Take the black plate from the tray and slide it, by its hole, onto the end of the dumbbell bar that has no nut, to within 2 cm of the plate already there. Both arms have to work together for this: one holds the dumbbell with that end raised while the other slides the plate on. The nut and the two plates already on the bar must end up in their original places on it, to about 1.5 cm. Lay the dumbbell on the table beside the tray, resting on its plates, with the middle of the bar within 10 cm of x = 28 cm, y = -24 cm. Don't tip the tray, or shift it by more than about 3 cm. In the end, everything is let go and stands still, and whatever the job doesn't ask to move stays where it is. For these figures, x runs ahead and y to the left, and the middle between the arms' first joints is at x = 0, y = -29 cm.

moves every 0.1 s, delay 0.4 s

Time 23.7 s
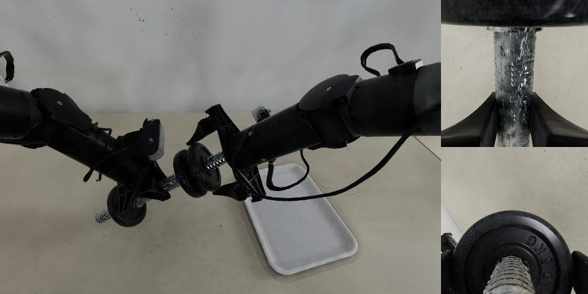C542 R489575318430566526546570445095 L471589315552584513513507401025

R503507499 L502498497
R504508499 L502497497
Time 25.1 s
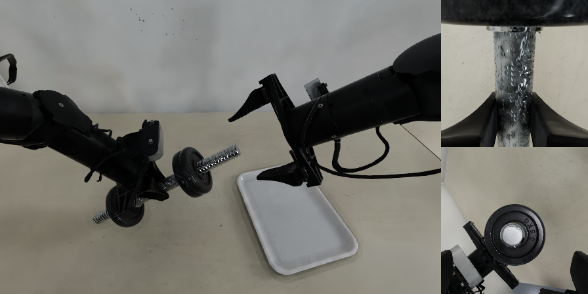C542 R509560315428564528544573447098 L470591315550586513515507401025

R505507495497501499500 L497516502503508523490
R504507496497501499500 L495517502504508524490
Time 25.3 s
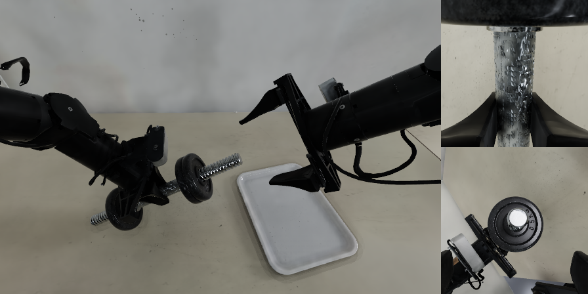C542 R513559311428564527545573448098 L470594314545589510512505401025

R504506496497501499500 L494519502504508522490
R504507496497501499500 L494519502505507520490
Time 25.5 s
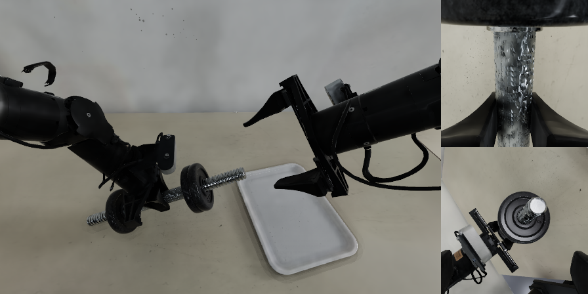C542 R514559309428564527545572448098 L470597312535593507509504400025

R503506497 L494518503505506513490
R502504498 L494516504506506509490
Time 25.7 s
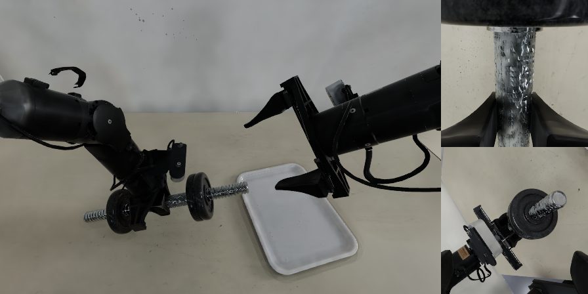C542 R514559309428564527545572447098 L470601312523597505504504400025

R501502499 L494512505506506505490
L494510506506506503490
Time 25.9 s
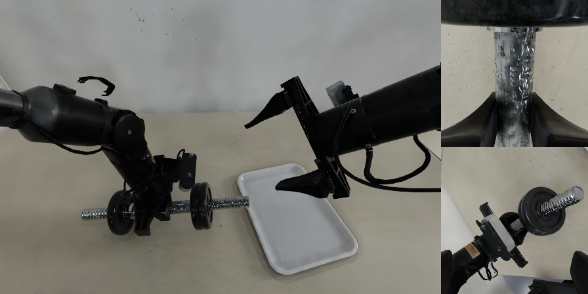C542 R514559309428565527545572447098 L469604311512599503501503400025

L494508504505506503490
L493508502504506503490
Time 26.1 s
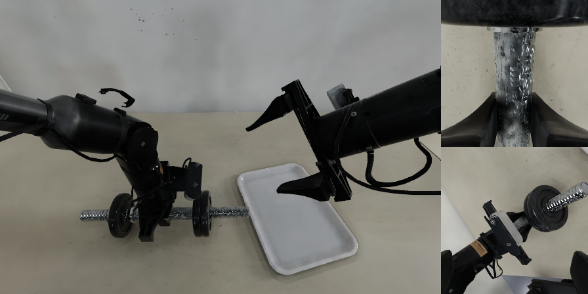C542 R515560308429565526545571446098 L469608310506600503500503400025

L492508501503506504490
L492508500503506504490
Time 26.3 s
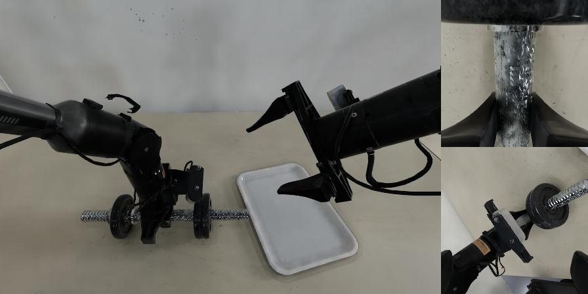C542 R515560308429565526545571445098 L469609310505600504501504400025

L492508500503506504531
L492508500503506504531
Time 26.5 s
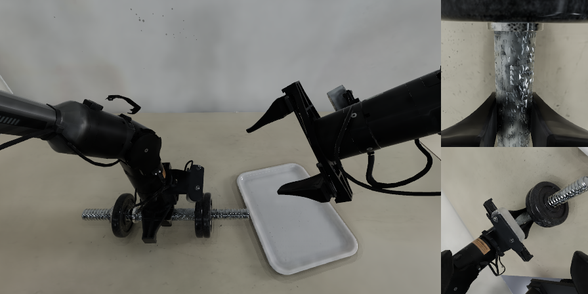C542 R515561308429565526545571445098 L469609311506600506501506400025

L490510499502506505525
L482527488496505509506
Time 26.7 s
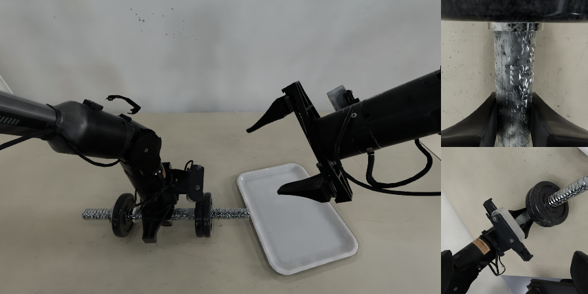C542 R515561308429565526545570445098 L469609311506600506501506400025

L479531481492504510500
L480530481492503509500
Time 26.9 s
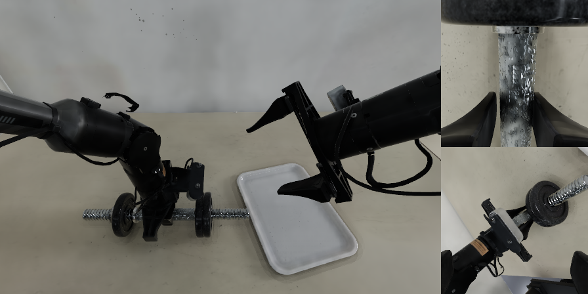C542 R515561308429565526545570445098 L471606313509599510501510401040

L480530481491502509500
L480522480491502509515
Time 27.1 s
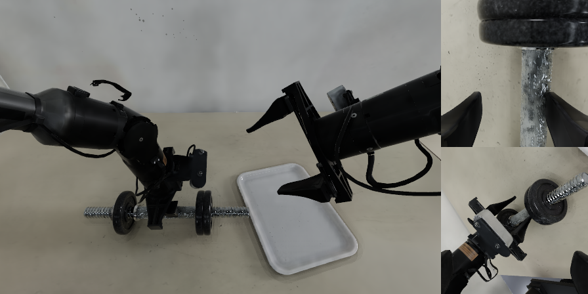C542 R515561308429566526545570445098 L473603317512598517499517401055

L480514479491502509515
L479498478491502509507
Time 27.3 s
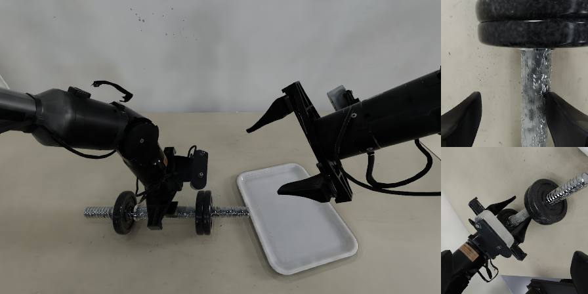C542 R515561308429566526545570445098 L473602317512598517498517402055

L480482477492502509500
L481472477492502508500
